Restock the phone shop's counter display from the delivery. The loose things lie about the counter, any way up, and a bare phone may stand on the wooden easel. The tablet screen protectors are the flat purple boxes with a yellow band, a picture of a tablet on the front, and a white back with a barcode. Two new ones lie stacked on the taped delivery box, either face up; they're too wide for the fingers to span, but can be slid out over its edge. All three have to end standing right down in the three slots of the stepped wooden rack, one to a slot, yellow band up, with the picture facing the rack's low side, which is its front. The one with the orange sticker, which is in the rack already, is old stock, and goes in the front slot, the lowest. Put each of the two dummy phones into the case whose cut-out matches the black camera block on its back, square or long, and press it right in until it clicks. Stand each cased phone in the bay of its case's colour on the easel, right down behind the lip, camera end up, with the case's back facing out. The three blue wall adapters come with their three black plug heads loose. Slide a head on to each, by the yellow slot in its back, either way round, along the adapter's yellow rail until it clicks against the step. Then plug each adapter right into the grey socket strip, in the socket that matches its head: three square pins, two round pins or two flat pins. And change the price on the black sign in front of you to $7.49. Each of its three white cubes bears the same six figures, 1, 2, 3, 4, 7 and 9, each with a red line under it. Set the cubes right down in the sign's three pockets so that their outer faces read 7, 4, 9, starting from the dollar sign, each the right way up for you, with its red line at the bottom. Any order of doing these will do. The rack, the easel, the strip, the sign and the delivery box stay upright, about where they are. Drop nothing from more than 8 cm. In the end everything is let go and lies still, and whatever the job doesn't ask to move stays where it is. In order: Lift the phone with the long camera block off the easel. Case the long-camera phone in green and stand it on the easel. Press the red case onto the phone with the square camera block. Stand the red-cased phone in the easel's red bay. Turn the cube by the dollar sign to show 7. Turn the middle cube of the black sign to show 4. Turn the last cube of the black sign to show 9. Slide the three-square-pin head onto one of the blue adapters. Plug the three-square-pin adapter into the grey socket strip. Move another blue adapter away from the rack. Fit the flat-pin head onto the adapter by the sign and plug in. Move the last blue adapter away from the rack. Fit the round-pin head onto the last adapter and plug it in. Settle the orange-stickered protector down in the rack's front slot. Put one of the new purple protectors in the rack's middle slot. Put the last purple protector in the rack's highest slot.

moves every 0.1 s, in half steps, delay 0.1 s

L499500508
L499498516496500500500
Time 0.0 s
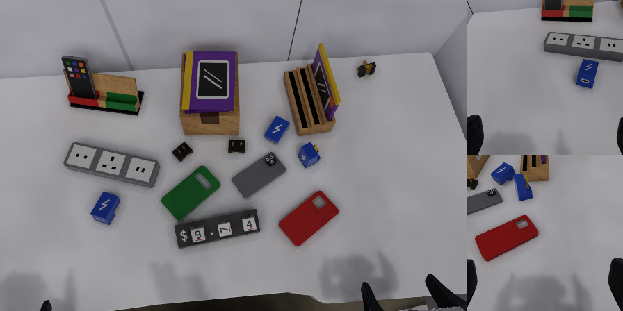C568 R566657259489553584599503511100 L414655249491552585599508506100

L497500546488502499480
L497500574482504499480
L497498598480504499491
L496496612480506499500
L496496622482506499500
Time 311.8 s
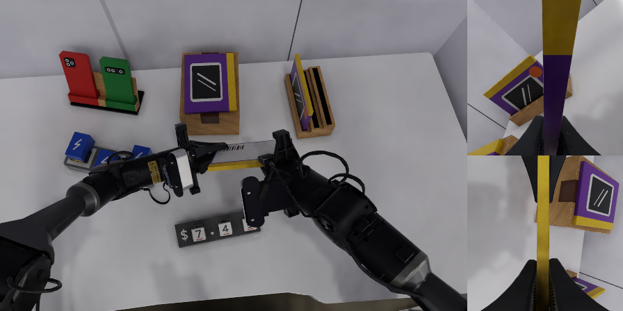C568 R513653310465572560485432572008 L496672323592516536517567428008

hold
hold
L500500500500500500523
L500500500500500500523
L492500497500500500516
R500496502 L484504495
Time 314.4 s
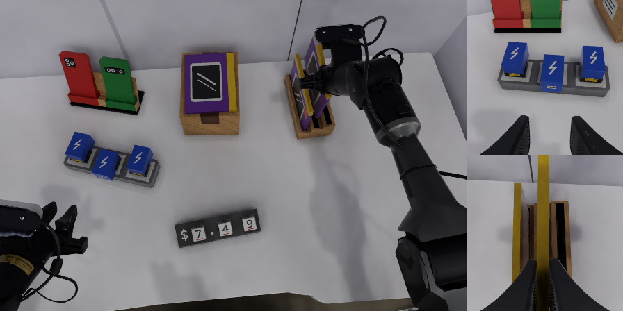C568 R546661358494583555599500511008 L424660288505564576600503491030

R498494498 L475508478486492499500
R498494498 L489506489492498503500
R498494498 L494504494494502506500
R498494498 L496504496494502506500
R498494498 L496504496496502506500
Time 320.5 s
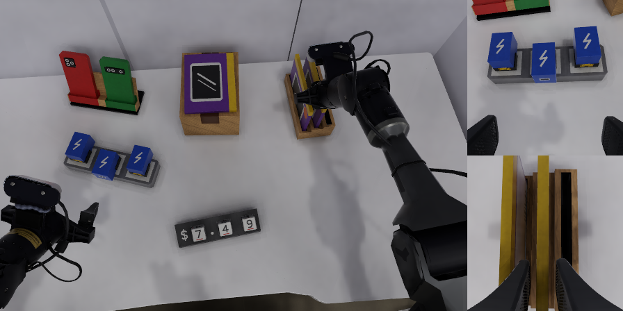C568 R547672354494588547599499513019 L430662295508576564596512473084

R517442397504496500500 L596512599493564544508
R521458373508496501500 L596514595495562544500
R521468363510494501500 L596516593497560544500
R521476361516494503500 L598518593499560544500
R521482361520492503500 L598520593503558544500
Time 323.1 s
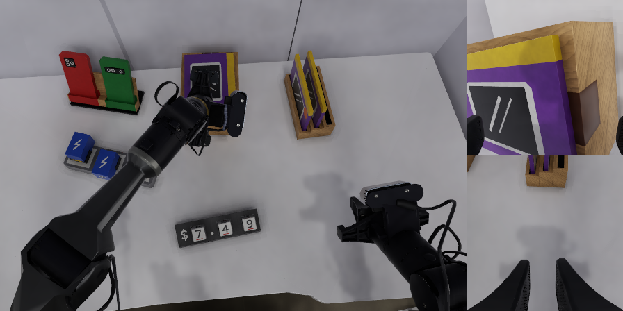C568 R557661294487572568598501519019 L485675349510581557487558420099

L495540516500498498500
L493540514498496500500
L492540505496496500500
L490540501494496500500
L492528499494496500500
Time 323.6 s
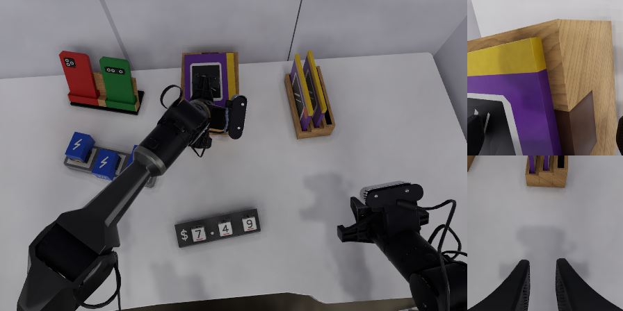C568 R557661294487572568598501519019 L485681351509582557486557419099

L490526499494496502500
L490526497494496502500
L490526497494496502500
L493524483494498502500
L494524470494498502500
L495524460494498502500
L495522450492498501500
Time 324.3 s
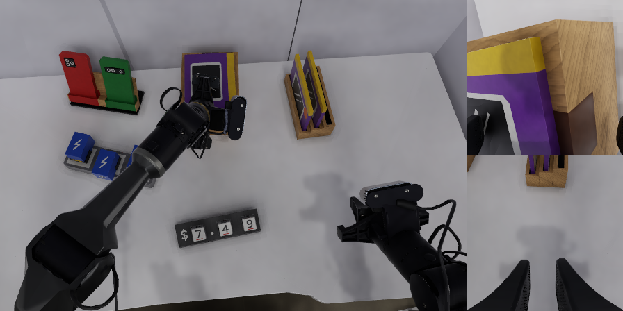C568 R557661294487572568598501519019 L485681350510581558487559420099

L498520446492498501500
L500522444492498501500
L500522444492498501500
L500522444492498503500
L500522444492498503500
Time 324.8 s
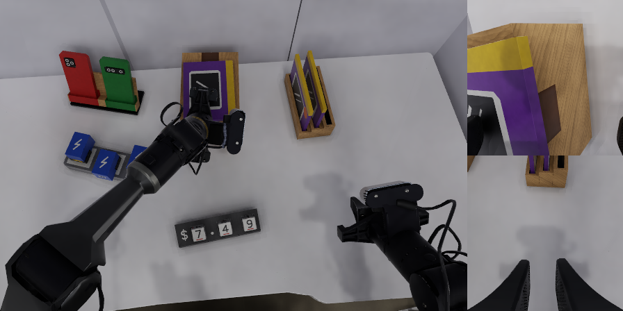C568 R557661294487572568598501519019 L485681343509581558488559420100

L500522444492500503500
L501522456492500501500
L500522468492500501500
L499522478492500501500
L499522480492500503500
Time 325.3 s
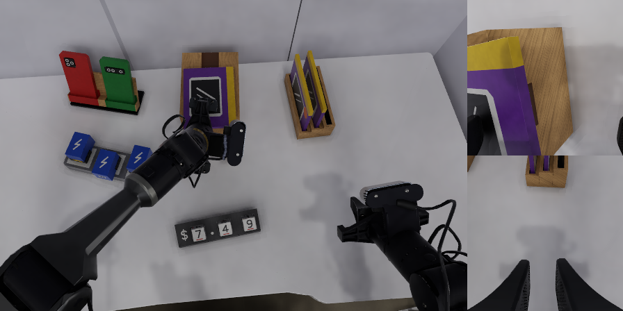C568 R557661294487572568598501519019 L485681337509581558488558420100

L503492486498500502500
L505462492502502498500
L504464494
L504468500
L504470506504502496500
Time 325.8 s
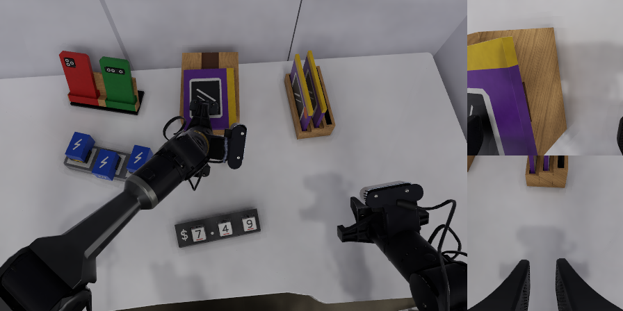C568 R557661294487572568598501519019 L485681335508583556486556419100

L503470508506500496500
L505470508506500496500
L505470508506500494500
L503472508506500494500
L503478508504500496500
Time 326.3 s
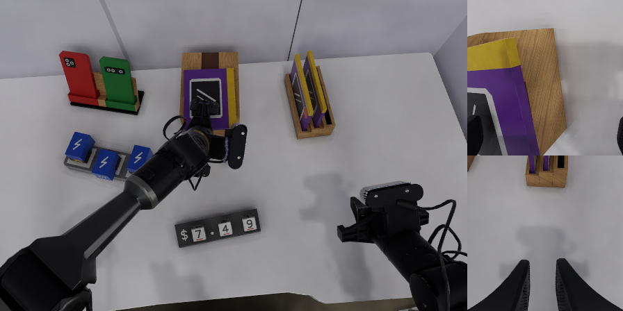C568 R557661294487572568598501519019 L485680335508583556486556419100

L502484506
L502492504
hold
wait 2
L498498502502504496500
L496496504504506494500
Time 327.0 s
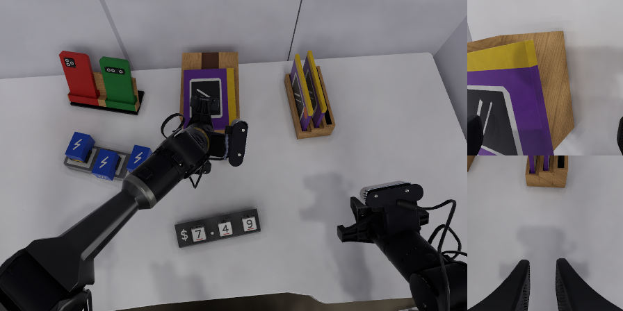C568 R557661294487572568598501519019 L486677336509581557487558420100

L498490500515516483500
L498488496522526475500
L504492494530534470500
L511496493536536466500
L515500493534528472500
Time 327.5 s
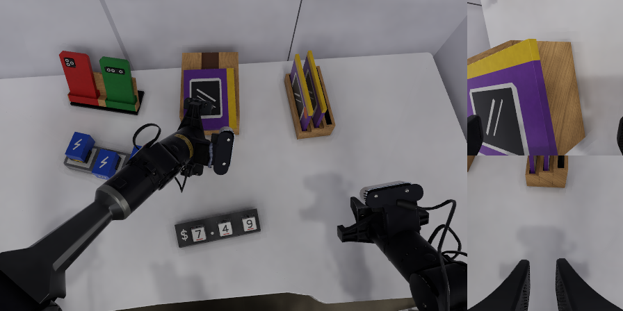C568 R557661294487572568598501519019 L485675335530571564485569430100

L512502495530518478500
L506498494527510482500
L500496494527506484500
L497494490537504482460
L495494486549502481460
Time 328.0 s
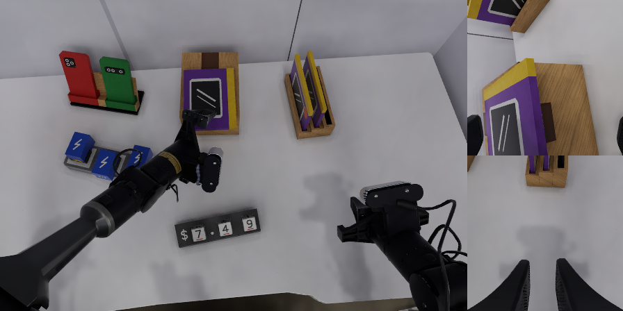C568 R557661294487572568598501519019 L487676333548552571488584447093

L493494482555496482460
L495494478559494484464
L498502474557490490477
L498508474555488492492
L503508488544490495500
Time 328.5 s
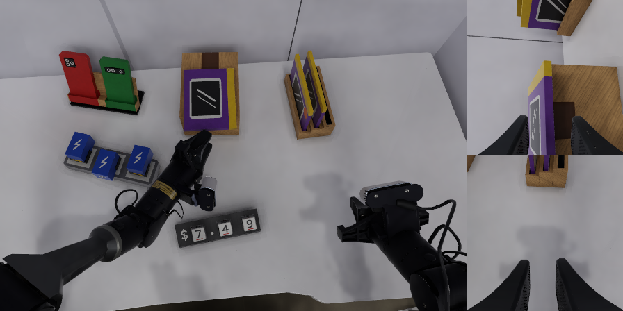C568 R557661294487572568598501519019 L487674329550515585499599483031

L508506503534492496500
L507508509518494499500
L509508511508498501500
L506508506
L506510502
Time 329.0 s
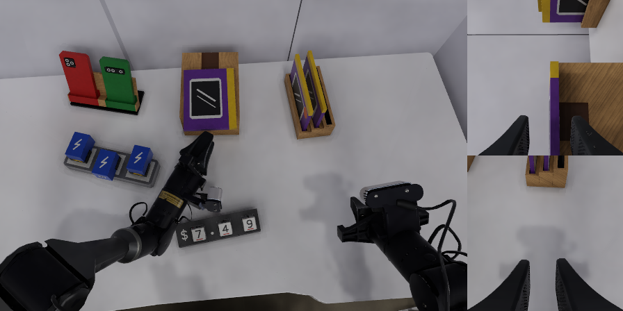C568 R557661294487572568598501519019 L487674330546498589500600502030

L504512500
L502512500
L502514498
L502514498
L502510498
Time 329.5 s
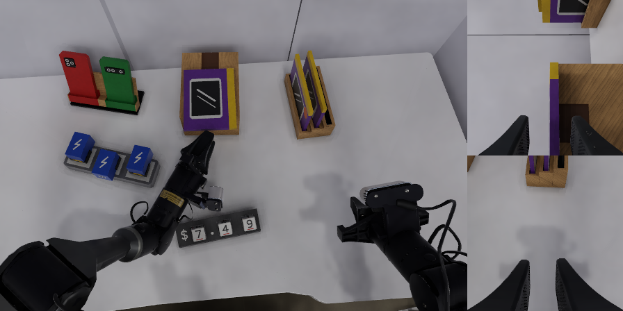C568 R557661294487572568598501519019 L488675330546498589500600502030

L502504498
hold
hold
hold
L509500515
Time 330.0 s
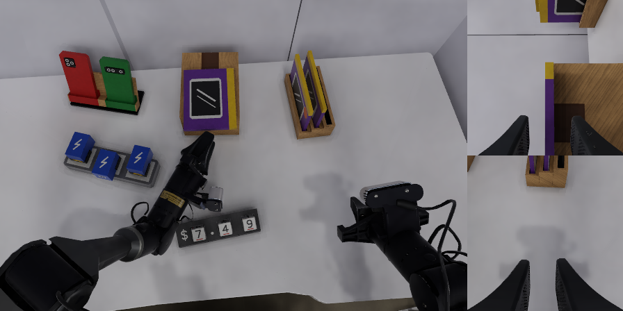C568 R557661294487572568598501519019 L488675330546498589500600502030

L516500527
L514500527
L512502525
L510504525
L510504523
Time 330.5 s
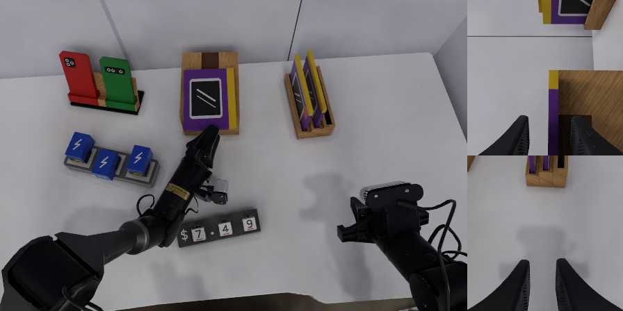C568 R557661294487572568598501519019 L491675334546497589501600503030

L509504521
L505504516
L505504516
L505504516
L505504518
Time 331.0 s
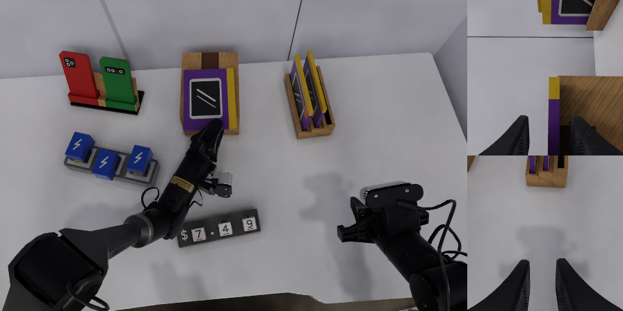C568 R557661294487572568598501519019 L492675338546497589502600502030

L503504514
L501504510
L500504506
L500504504
L498504502
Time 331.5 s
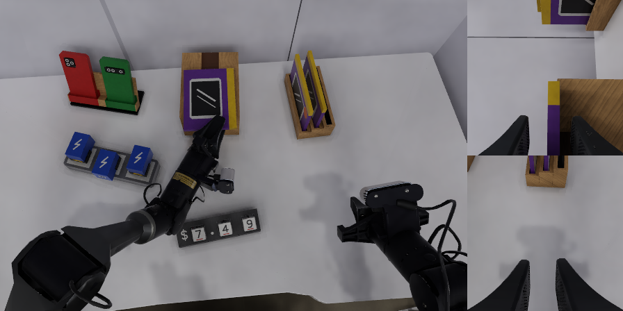C568 R557661294487572568598501519019 L493675340546498589501600502030

L498504502498500502470
L498504502498500502470
L500502502500500500485
L500500502500500500493
L500500502500500500493
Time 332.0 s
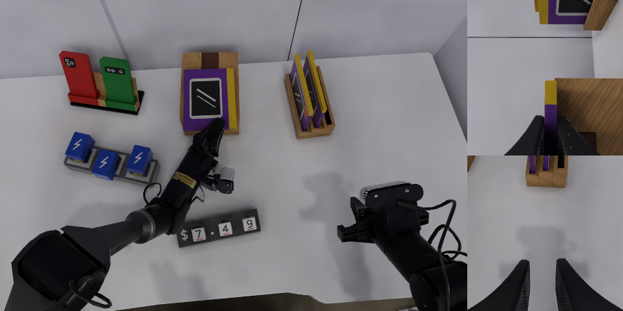C568 R557661294487572568598501519019 L493675340546498589501600501008

L500500500500500500493
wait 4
R492498503498500504500 L498492500
R483494509495502510500 L498484500
R458476529488510527510 L500460496500500498493
R433460550481516545510 L505436492498502496493
R413454564474522556505 L511412479493508478493
R403450568470524562500 L519394463491512461493
R397450569467524566500 L530386444482520439493
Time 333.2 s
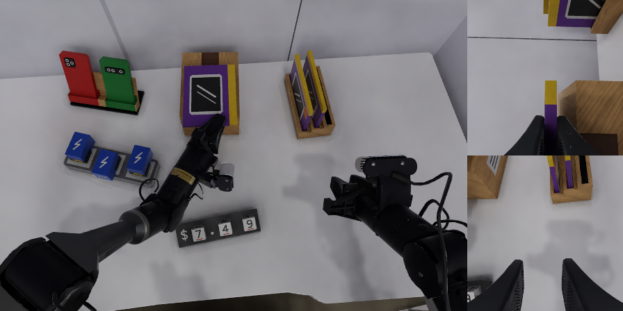C568 R546654302474573564596525510028 L494669339547500588505600497008

R395450569467524566500 L537388430477526426493
R395448569465524566500 L539394426475528424493
R395446571466524564500 L535398426475528426493
R399450567466522562500 L526420444484522447493
R405454564468520558500 L517442461490516463493
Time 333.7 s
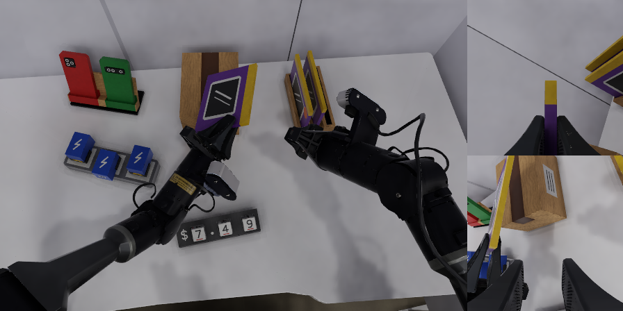C568 R525643318452568555575565485028 L500650328557491582547585477008

R431468543475514542500 L508464476497508480493
R452480527482510529500 L503474484499504488493
R475494510487504513500 L503476486503502492493
R486500503492500505500 L503474488504502494493
R492504501494500502500 L501476488504502494493
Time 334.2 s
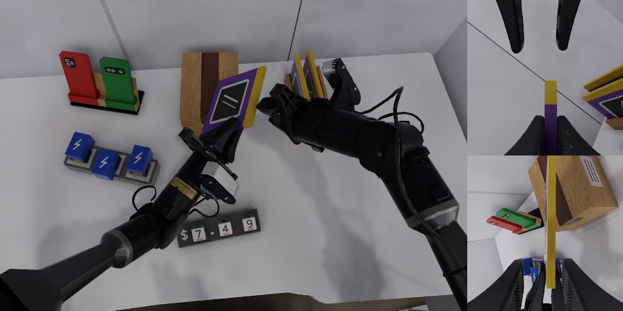C568 R514637326442562553556578470028 L502647325559489580554579471008

R494504500 L501476488504502494493
R494504500 L501478492502502494493
R496506500 L500484494
R496506500 L500490496
R498504500 L500496498
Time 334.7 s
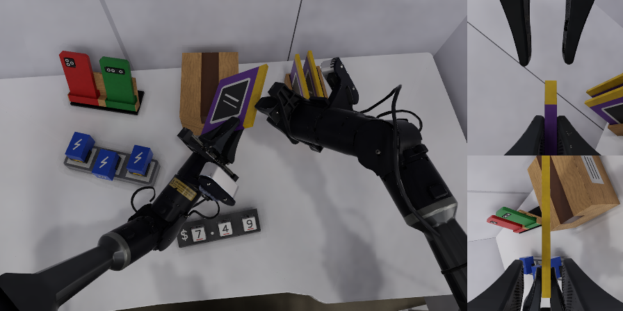C568 R513638326441563552555577469028 L502645324559487579556578471008

hold
hold
hold
R491510511
R485518519
R485516519
